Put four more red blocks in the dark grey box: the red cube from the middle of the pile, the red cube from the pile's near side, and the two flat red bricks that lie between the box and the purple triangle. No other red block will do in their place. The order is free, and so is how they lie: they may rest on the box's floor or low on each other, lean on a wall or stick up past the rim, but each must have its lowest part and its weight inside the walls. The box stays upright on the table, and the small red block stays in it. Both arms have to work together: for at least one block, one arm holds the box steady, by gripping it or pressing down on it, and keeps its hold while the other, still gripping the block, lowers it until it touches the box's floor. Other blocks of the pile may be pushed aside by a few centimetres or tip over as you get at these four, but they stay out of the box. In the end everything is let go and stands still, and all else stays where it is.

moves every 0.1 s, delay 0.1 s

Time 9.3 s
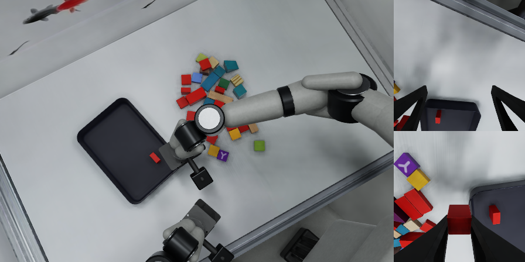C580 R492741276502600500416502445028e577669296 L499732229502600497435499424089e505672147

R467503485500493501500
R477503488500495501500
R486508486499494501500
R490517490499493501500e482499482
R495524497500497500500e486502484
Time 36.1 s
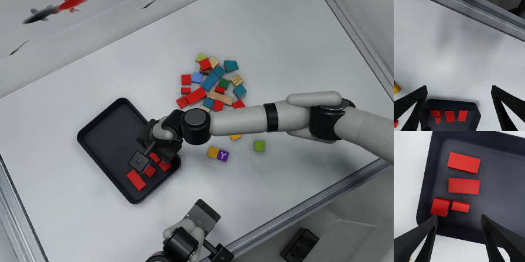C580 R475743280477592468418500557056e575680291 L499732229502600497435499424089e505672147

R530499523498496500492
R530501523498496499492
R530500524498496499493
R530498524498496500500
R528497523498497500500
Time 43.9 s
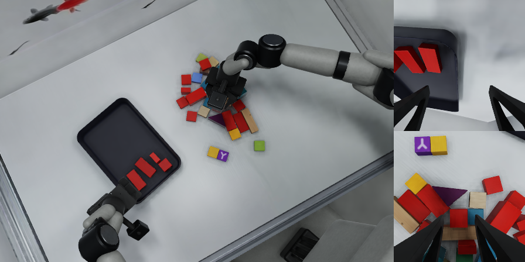C580 R516748314482587454407501538042e608678307 L448747251488593536426516434078e497673172

R500507498 L503509498500500499492
R501509498 L501507499500499500492
R501510498 L502507500500499500492
R501509498 L502507500500500500492
R500508498 L501506501500500500492
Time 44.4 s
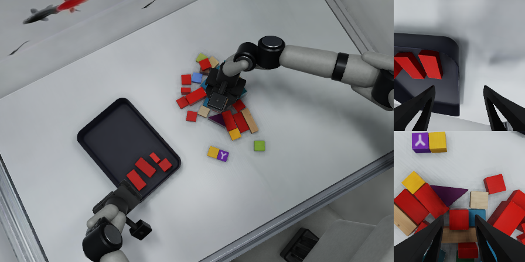C580 R516751314482587454407501538042e608679306 L448749251488593536426516435065e497675172

R500507499 L501506500500499500492
R500507499 L502507500500499500492
R500506500 L501506500500500500492
R500505499 L501507500500500500492
R500504500 L501507500500500500492
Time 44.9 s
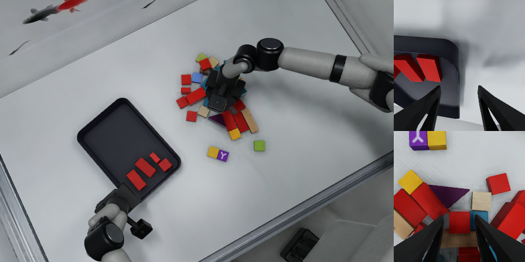C580 R516753313482587454407501537042e607680306 L448751251488593535426515434048e498676173

R500503500 L502507500500500499492
R500503500 L503508500500499499492
R500503500 L503508501500499500492
R500503500 L502508501500500500492
R499502500 L501507500500500500492
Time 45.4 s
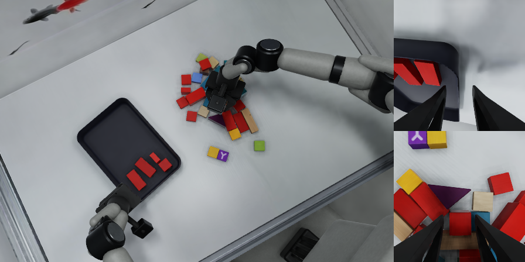C580 R517754313483587453407501537042e607681306 L449753252488593535426515434034e498676173

R499501501500500501495 L501505500500500500492
R499501501500500501495 L501503499500499500492
R500501501500500500492 L501503499500499499492
R500500501500500500492 L501503499500500500492
R499500501500500500492 L500502499500500500492
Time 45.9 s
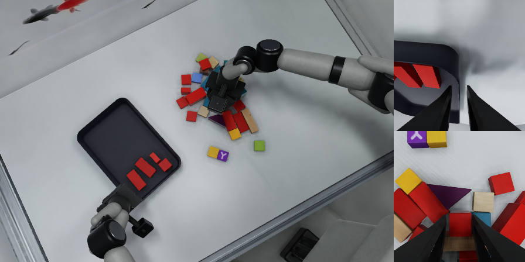C580 R516755313482587453407501537031e606681305 L449754252488593535426515434017e498677174

R500500500500500500492 L501502499500500500492
R501500499500500500492 L500501499500500500494
R501500499500500500495 L500501500500500500495
R500501499500500500495 L500500501501500500495
R500501499500500500506 L500500500500500500495
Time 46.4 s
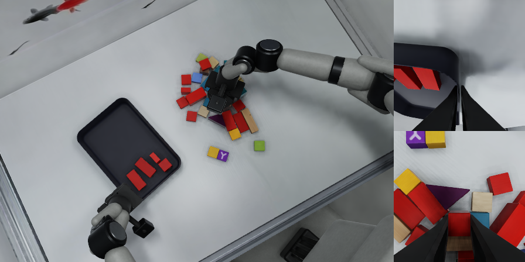C580 R516755313482587453407501537028e606681305 L449755252488593535426515434003e498677174

hold
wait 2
R500494500 L500500499500500500506
R500488500
R500474501
R502465503
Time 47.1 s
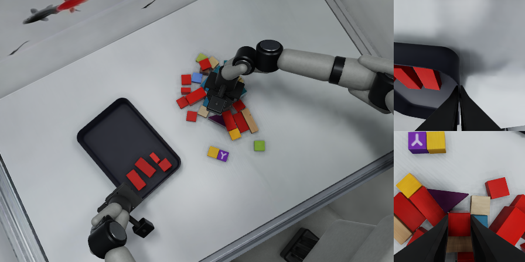C580 R516751312481586453407500538028e607680306 L449755252488593535426516434002e498677174

R496464502501503499500
R492472500501507499500
R482485490500508499500
R472491485500509500500
R479495489500505500500
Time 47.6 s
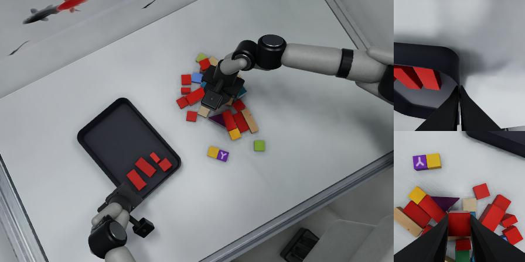C580 R512741311478587456412501547028e609675308 L449755252488593536426516434002e498677174

R474494486500503501500
R470495487500505501500
R471498488501506500500
R469498483500505500500
R466498485500507500500
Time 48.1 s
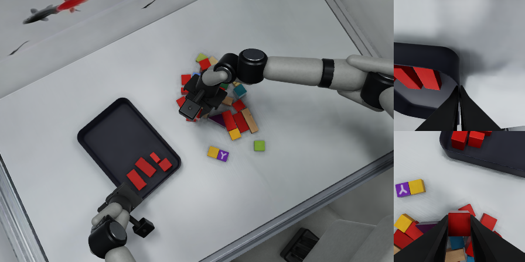C580 R499740304473586457416502555028e600678305 L449755252488593536426516434002e498677174

R469497486501506500500
R469496484501505501500
R467497485501506501500
R470498487500506500500
R469496484500505500500
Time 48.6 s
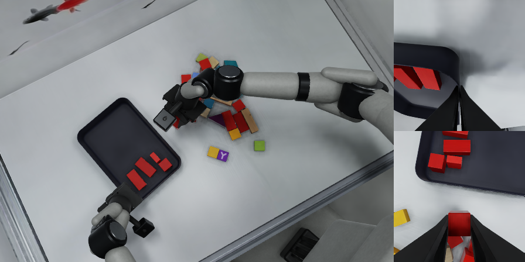C580 R484740297469586460423502564028e588680300 L449755252488593536426516434002e498677174

R466495485501506500500
R468495486501506501500
R467496485500507501500
R466500487500508501500
R477500490500505501500
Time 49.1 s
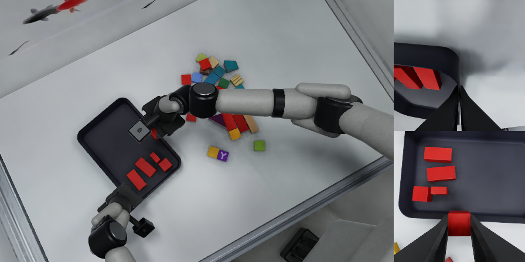C580 R468742290465587465432502573028e574681291 L449755252488593536426516434002e498677174

R485504490500505501500
R488513496500508500500
R494522500500507499500
R500524499
R500517500
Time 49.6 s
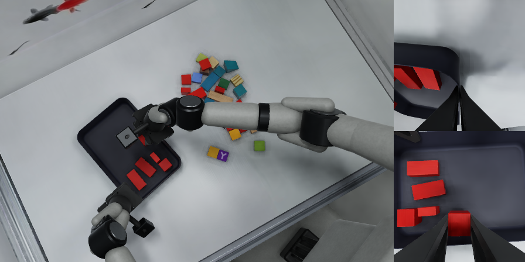C580 R464749288462587468438502579028e567682285 L449755252488593536426516434002e498677174

R497511500
R497508499
R498507499
R499506500
R499505501
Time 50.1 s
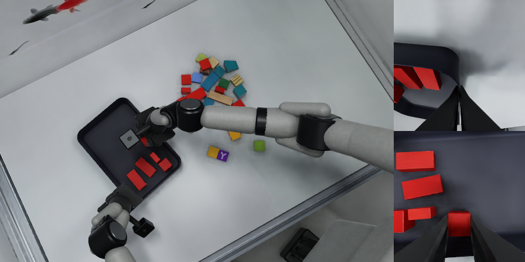C580 R464753288462587468438502579028e566683283 L449755252488593536426516434002e498677174

R499505501
R498505501
R500506500
R502506500
R502505500
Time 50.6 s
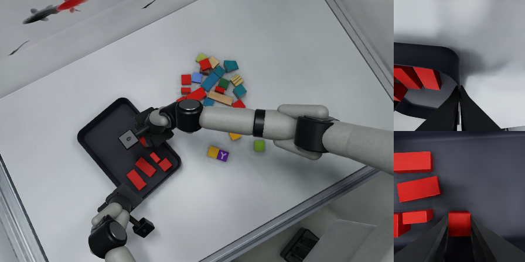C580 R462754288460586468438501579028e565683282 L449755252488593536426516434002e498677174

R503505501
R504506501
R503505501
R502505500
R503505501
R504505501
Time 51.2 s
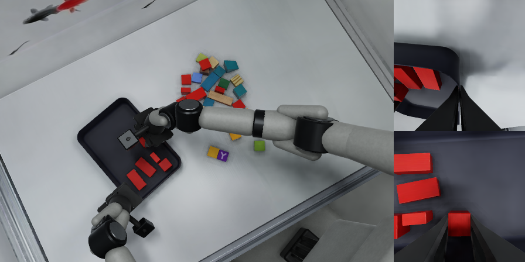C580 R462754287460586468438500579028e565683282 L449755252488593536426516434002e498678174

R504505500
R502503499
R502503499
R502503498
R502503499
R502503499
R502503499
R502503499
R502503499
R502502499
R502502499
R502502499
R501500499500499500515 L500500500500500500524
R500498500500499500515 L499499500500500500524
R499492502500500500510 L499495500500500500517
R496484504 L497491500
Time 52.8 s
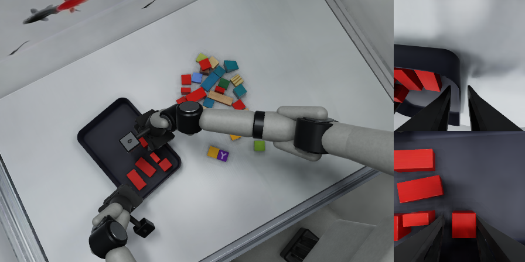C580 R463757287462587468438502579042e565683282 L450755252489593536426516434024e498677173

R496479503 L497487499
R495474502 L496484497
R495473503 L494481497
R496477503 L493483497
R499478502 L495484497
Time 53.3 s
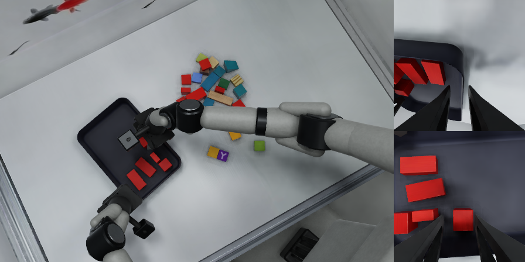C580 R463750287461587468439501579042e567683284 L450750252490593536426518435024e498675172

R501477501 L497485496
R501476501 L497486494
R502476502 L495486494
R502476501 L495485495
R502476500 L496485495
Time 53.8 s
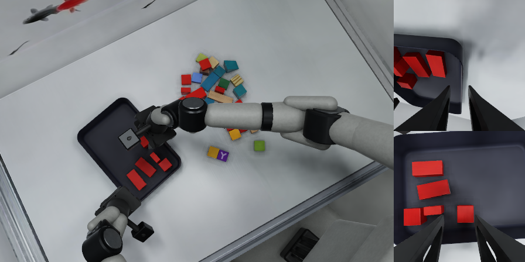C580 R465744286461587468439502579042e570683287 L450746250490593536426518435024e497673170

R502477501 L497485496
R500483500 L496490496
R498488502 L496494498
R498491501 L496496498
R498491500 L497496498
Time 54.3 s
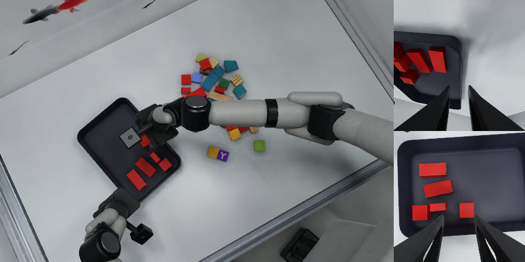C580 R467740286461587469439501579042e572682289 L450743249490593536426517435024e497670168

R497491500 L497496499
R497490500 L497496499
R497491500 L497496499
R498494500 L498497500
R499498501
hold
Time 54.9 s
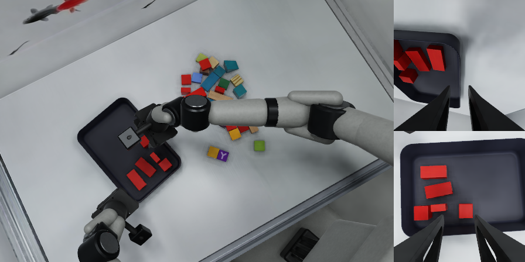C580 R466738286461586468438501578042e572681290 L449742249489593536426516435025e497670168

hold
hold
hold
hold
hold
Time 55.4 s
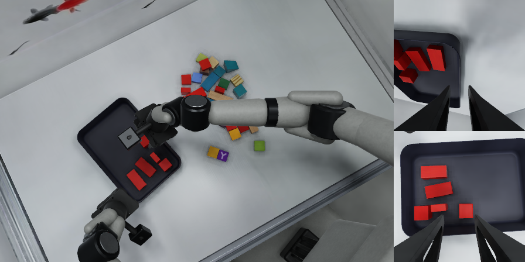C580 R466738286461586468438501578042e572681290 L449742249489593536426516435025e497670168

hold
hold
hold
hold
hold
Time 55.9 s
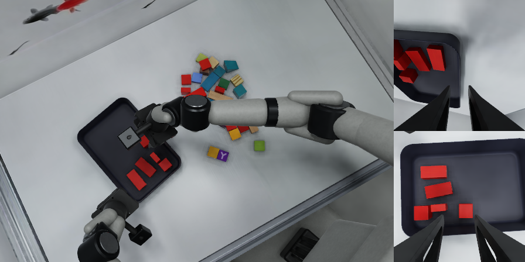C580 R466738286461586468438501578042e572681290 L449742249489593536426516435025e497670168

hold
hold
hold
hold
hold
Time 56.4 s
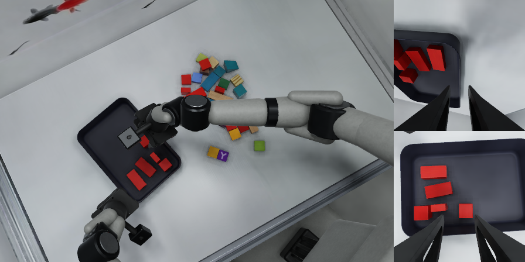C580 R466738286461586468438501579042e572681290 L449742249489593536426516435025e497670168

done
